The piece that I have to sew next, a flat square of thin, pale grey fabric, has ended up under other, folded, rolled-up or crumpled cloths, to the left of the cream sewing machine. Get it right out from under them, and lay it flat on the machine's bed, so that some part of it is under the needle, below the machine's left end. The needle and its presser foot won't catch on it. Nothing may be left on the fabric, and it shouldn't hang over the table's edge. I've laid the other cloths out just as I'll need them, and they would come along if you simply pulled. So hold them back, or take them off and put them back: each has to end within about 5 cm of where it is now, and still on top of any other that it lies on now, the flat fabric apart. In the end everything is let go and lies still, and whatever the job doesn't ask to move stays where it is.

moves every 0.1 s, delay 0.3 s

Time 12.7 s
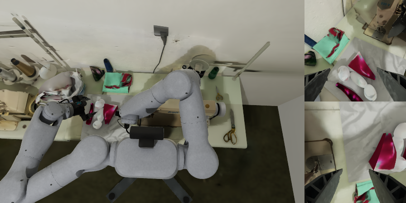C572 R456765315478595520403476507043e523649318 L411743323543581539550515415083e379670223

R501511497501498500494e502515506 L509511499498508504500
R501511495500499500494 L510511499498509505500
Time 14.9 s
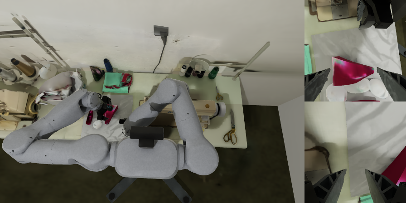C572 R457792314478591535403476502032e518678321 L428768321520598502482506402083e371676263

R499514498502500500500e503521498 L506515498498508504500
R501514497 L505515498498508505500
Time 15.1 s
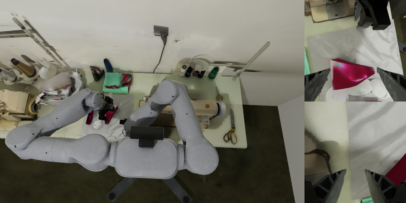C572 R457794314479591536403476502032e517680321 L429770321517599500477504403083e371678267

R501509498 L504515498498505504500
R501503499 L503515498499503502500
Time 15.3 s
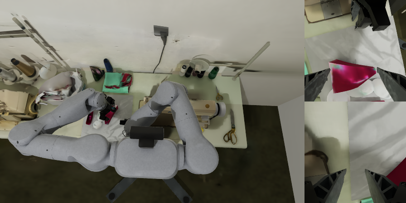C572 R457796315478590538403476501032e517683320 L430773321514599499472503404083e372679270

L501515499500502502500
Re509510501 L501515499501502502500
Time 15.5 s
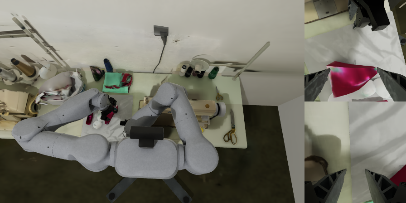C572 R457799314479590538403476502032e518686320 L431776321510599497467501406083e373681274

Re510512501 L502516499501503501500
R501502498 L502516498500503502500
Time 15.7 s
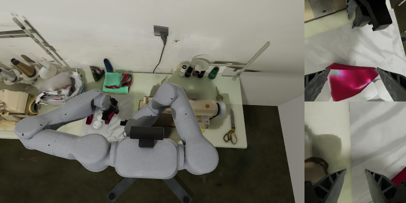C572 R457799314479590538403476502032e518687320 L431779321509600497465500406083e374682276

L501515498500502502500
L502514499500502501500
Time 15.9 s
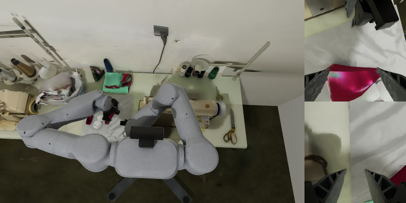C572 R457799314479590538403476501032e519688320 L431782321508600498464501407083e374683278

L500514499500502502500
Re510511500 L500512499
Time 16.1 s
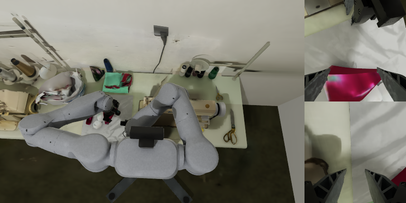C572 R457799314479590537403476502032e520689320 L431785321506600498462501408083e375684279

Re510512500 L500511498500502501500
L499510499
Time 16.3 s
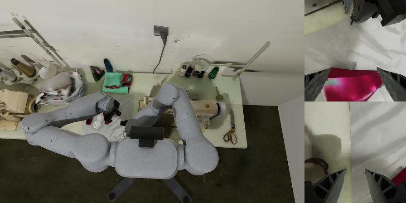C572 R457799314479590537403476502032e520689320 L432787321505600498461500408083e376685281

L500509499500501501500
L499508499
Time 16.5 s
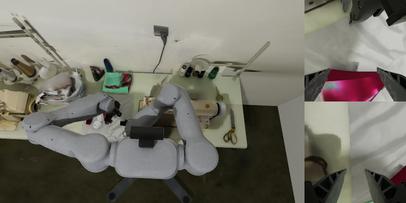C572 R457799314478590538403476501032e521690320 L432789321504600499460500408083e376686282

L500508499500501501500
Re508510499 L499507499
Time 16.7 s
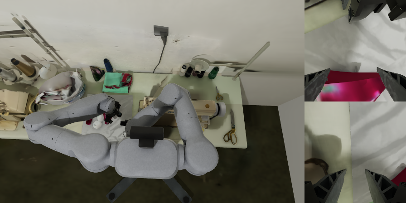C572 R457800314479590537403476502032e522691320 L431791321504600499459500409083e377686282

Re509511499 L500506499500501501500
R501501498 L499506500
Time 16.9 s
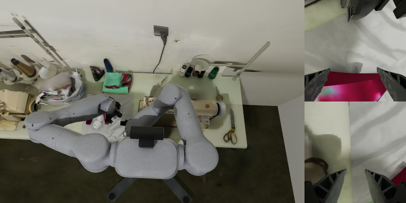C572 R457799314479590537403476502032e523692320 L431793321503600499458500409083e377687283

L500506500500501501500
L500505499
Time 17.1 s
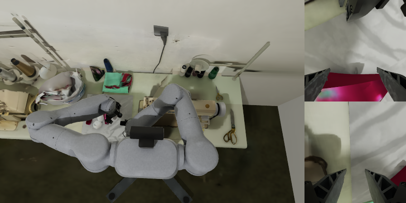C572 R457799314478590538403476502032e524693320 L431794321502600499458500409083e377688284

L500504499
Re507509499 L500504499500501500500
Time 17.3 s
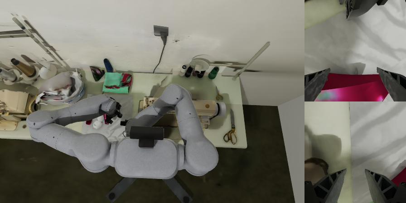C572 R457800314479590537403476502032e524694320 L431795321502600499457500409083e377688284

Re508510499 L500504499
L500505499
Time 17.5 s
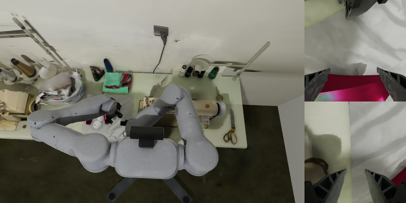C572 R457799314479590538403476502032e525694320 L431796321501600499457500410083e378688285

L499505500500501501500
L500504499
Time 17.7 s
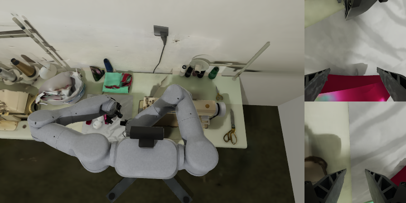C572 R457799314479590538403476502032e525695320 L431796322501600499456500410083e378689285

L500504499
L499504499
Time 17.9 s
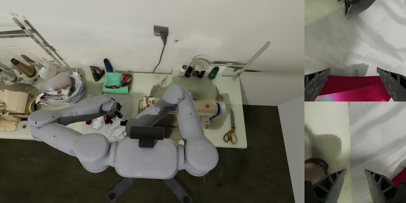C572 R457799314479590537403476502032e526696320 L431797322501600500456500410083e378689285

Re506508499 L500504499500501501500
Re506508498 L500504499
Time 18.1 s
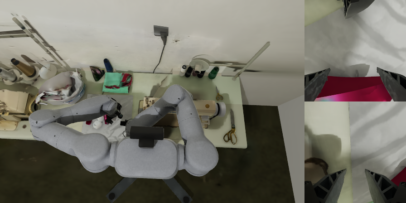C572 R457799314479590538403476502032e526696320 L431798322501600500456500410083e378689286

L500503499
hold
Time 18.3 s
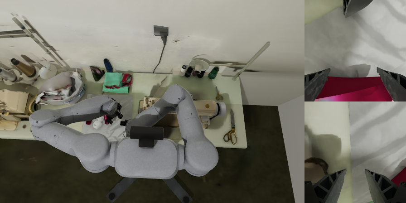C572 R457799314478590538403476502032e527696320 L431798322500600500455500410083e379690286

hold
hold
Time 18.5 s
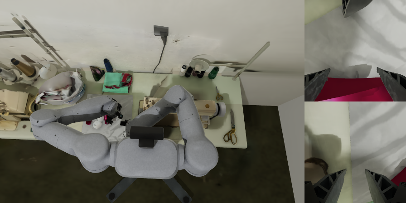C572 R457799314479590537403476502032e528698320 L431799322500600500455500411083e379690286

hold
hold
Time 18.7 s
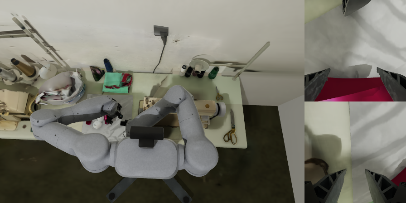C572 R457799314479590537403476502032e528698320 L431799322500600500455499411083e379690286

hold
hold
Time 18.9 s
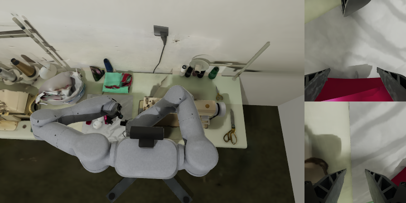C572 R457799314479590538403476502032e528698320 L431799321500600500455499411083e379690286

R500501501
R500503501
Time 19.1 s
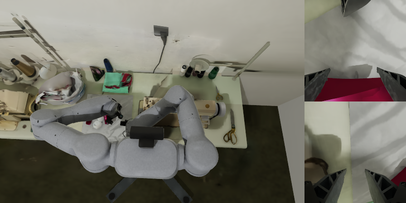C572 R457799314479590537403476502032e528698320 L431799321500600500455499411083e379690286

R500503501
R500503501
R500503501
R500503501
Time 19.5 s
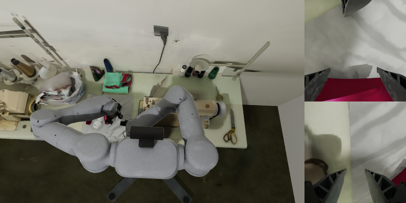C572 R457800314479590537403476502032e528698320 L431799321500600500455499411083e379690286

R500503500e504508498
R500504500e504509497
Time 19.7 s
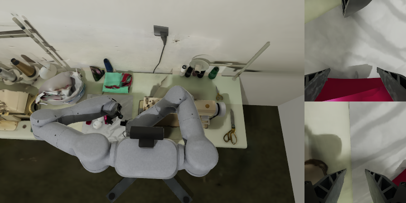C572 R457800314479590537403476502032e528699319 L431799321500600500455499411083e379690286

R501504500
R500500500
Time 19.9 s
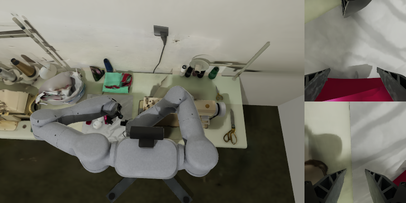C572 R457801314478590538403476502032e528699319 L431799321500600500455499411083e379690286

hold
hold
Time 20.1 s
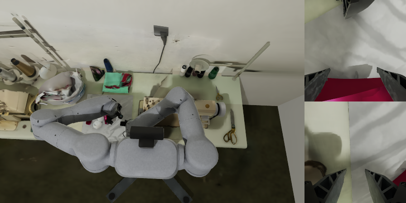C572 R456801314478590538403476502032e529701319 L431799321500600500455499411083e379690286

hold
R500500500500500500469
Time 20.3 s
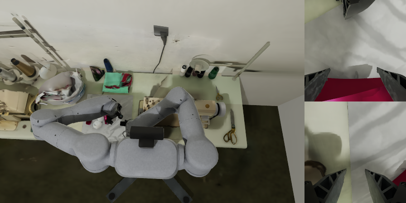C572 R456801314478590538403476502032e529701319 L431799321500600500455499411083e379690286

R500500500500500500469
R499500500500500500484
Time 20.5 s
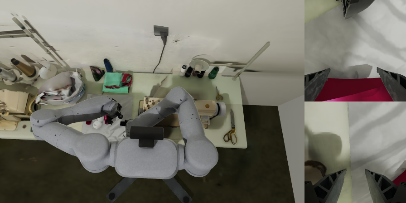C572 R456801314478590538403476502032e529701319 L431799321500600500455499411083e379690286

R499500500500500500493
R499500501500500500493
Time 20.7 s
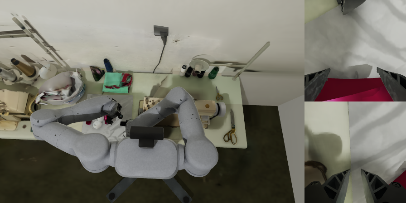C572 R457801314478590538403476502013e529701319 L431799321500600500455499411083e379690286

R500500501500500500493
hold
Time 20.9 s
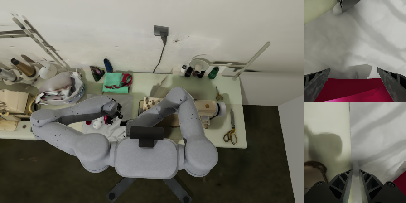C572 R457801314479590537403476502009e529701319 L431799321500600500455499411083e379690286

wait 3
R506499500500502502493 L499500500
R512499499500503503493 L498500500
R516500499499504502493 L497500500
R517500499499504502493 L496500500
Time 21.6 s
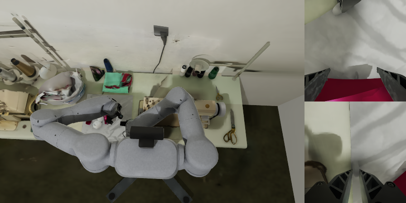C572 R457801314478590538403475503009e530701319 L431799321500600499455499411083e379690286

R517500499499504503493 L496500500
R518500499498504503493 L496499500
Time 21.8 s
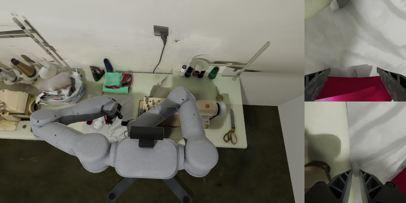C572 R458800314477590538404473504009e531701319 L431799321500600499455499411083e379690286

R515501499499504501493 L497499501
R514501499499503501493e518507497 L497500501
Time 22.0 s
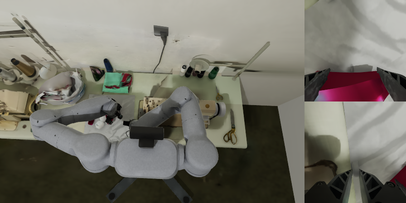C572 R461800314476589538405471508009e535701319 L430799321500600499455499411083e379690286

R515501497e521507496 L497500501
R519502498498503500493 L496499501
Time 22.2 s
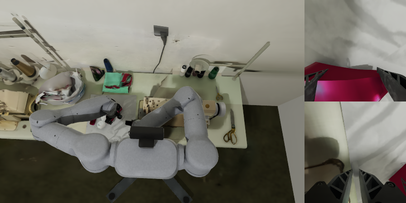C572 R464800314475589538405469511009e539701319 L430799321500600499455499411083e378690286

R518501498499503501493 L496499501
R516501499499503501493 L496499501
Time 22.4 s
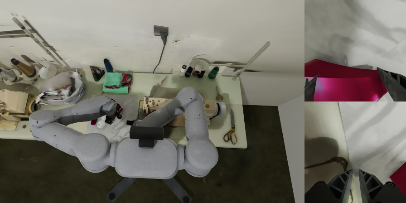C572 R466800314475589539406468512009e542702319 L429799321500600499455499411083e378690285

R517502498 L496499501
R515501498499502501493 L496499502
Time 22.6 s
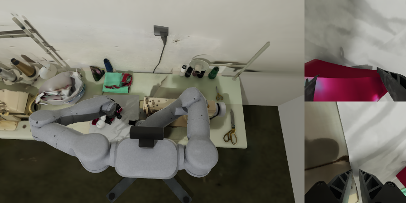C572 R470800314475589538406468514009e546703319 L429799321500600499455499411083e378689285

R510501499e515507494 L498499502
R509501499e514508494 L498499502
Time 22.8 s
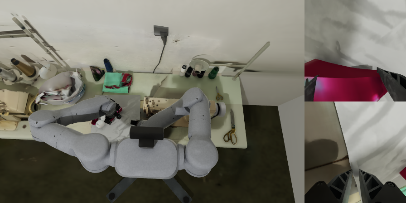C572 R472800314475589538407467515009e549703318 L428799321500600499455499411083e378689285

R510502497 L497500501
R511501498 L497500501
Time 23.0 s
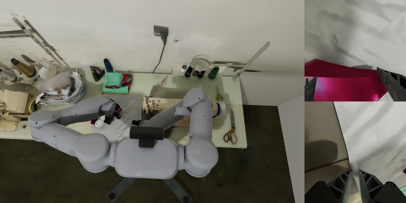C572 R475800314474589538407466516009e552703318 L428799321500600499454499411083e378689285

R510501498500501500493 L497500501
R510501499e512505494 L498499501
